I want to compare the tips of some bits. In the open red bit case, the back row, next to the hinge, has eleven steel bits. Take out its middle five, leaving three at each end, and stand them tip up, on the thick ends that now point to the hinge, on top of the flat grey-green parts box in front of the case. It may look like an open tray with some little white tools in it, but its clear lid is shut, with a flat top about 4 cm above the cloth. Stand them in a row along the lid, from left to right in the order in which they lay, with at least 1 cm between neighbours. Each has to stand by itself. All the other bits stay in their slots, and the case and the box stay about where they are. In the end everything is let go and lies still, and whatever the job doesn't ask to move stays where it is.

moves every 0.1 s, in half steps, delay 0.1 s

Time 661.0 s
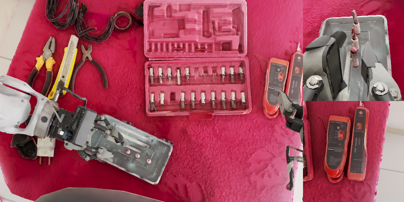C579 R577697293509558581599500489121e555691172 L490719267593516466464509407012e392641272

hold
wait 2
L491494503
L481490507
L485484514512506508500
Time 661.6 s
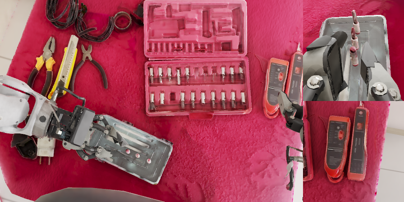C579 R577697293509558581599500489121e555691172 L488718268593516466464509407012e391639272

L497480518525514516500
L517474532531516515500
L531478543533516516500
L542486548533516516500
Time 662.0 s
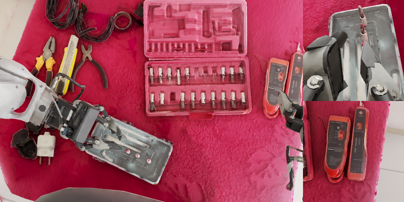C579 R577697293509558581599500489121e555691172 L489715273586534462453521414012e391633274

L550488550531518514500
L552496549531518515500
L552502551533516516500e544492528
L552506549533516516500e549496525
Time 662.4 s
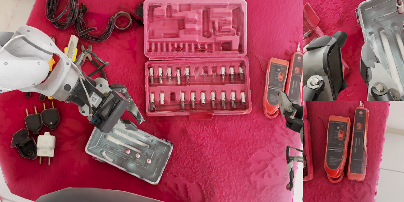C579 R577697293509558581599500489121e555691172 L498715282576553462440533427012e398629279

L553508547531516515500
L553510547531518515500
L553514547533518516500
L553518547532516518500
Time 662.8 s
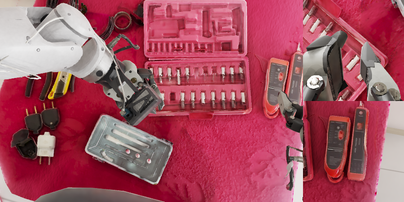C579 R577697293509558581599500489121e555691172 L508718292564569467428539443012e410628284

L551518545530516517500
L546518541531516515500
L539520537531516515500
L521514521519510512500
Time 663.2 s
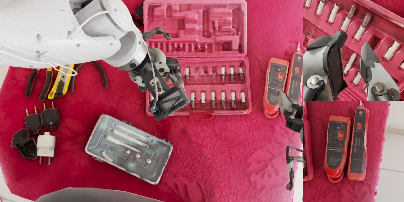C579 R577697293509558581599500489121e555691172 L516722300552582477418541460012e422626288

L518512518519510512500
L515518521525514516500e537502503
L517510511518512510500e529504500
L516508509517508507500
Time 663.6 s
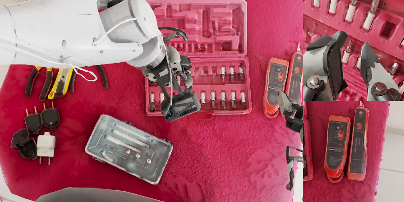C579 R577697293509558581599500489121e555691172 L519725303544589485412539472012e430625288

L511514514522510511500
L512512508519512512500
L508510507517510511500
L505510510518508510500
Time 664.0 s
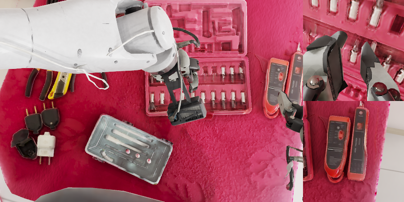C579 R577697293509558581599500489121e555691172 L521727306537593495408535483012e435625288

L505510506518510510500
L504508501512508508500
L503508503517512511500
L500510506526514516500
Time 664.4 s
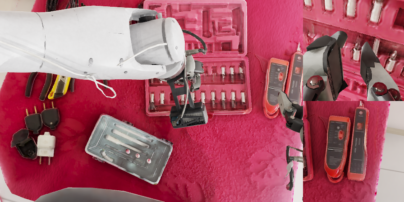C579 R577697293509558581599500489121e555691172 L521729308530595504405530492012e439624288

L504506499519510512500
L504502495505506504500e519486499
Le511486499
hold
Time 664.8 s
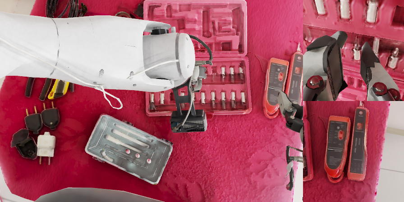C579 R577697293509558581599500489121e555691172 L521730307526596510404526499012e442623288

hold
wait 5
L500506500
L500510500
L501512498
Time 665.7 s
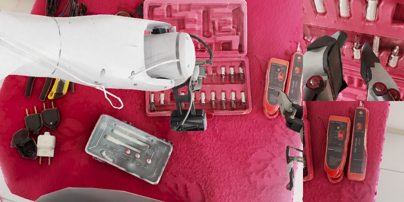C579 R577697293509558581599500489121e555691172 L522731308526596511404526499012e443623288

L501512498
L501510498
L498508499
L498508499
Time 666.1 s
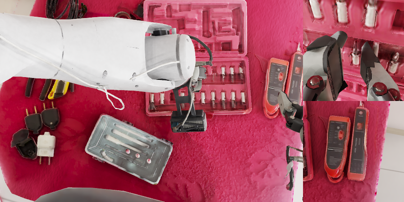C579 R577697293509558581599500489121e555691172 L522732308526596511403526499012e444623287

L498508499e509494498
L499506498e511492499
L498504499
L499504502
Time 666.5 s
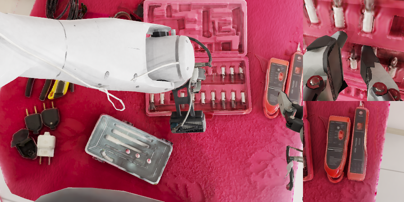C579 R577697293509558581599500489121e555691172 L521733307526596510403526500012e445623287

L500504500
L501506498
L501506498
L501504498500500500488
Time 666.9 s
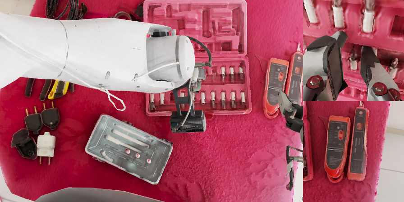C579 R577697293509558581599500489121e555691172 L522734308526596511404526499012e445623287

L499504498500500500488
L497504497
L497504497
L497504497
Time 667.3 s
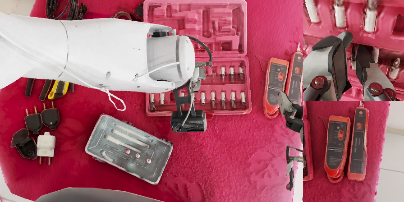C579 R577697293509558581599500489121e555691172 L522734308526596511404527499003e446623287

L500500500
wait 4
L500496500
L500494500
L500486500
L501480502
